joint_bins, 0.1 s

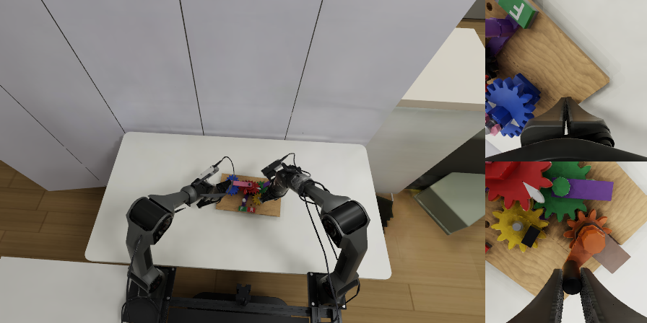R joints 33 108 -67 -3 45 -7, 327 -120 84, 12 7 -99, 62 -79 1, 13. L joints -29 110 -55 0 20 -67, 335 103 33, 29 -19 -94, -55 77 -32, 0. Camera -95 6 1091, 49 0 -87, 3 -100 1

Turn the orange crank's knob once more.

128 128 128 128 128 128 0 128 128 128 127 128 129 0
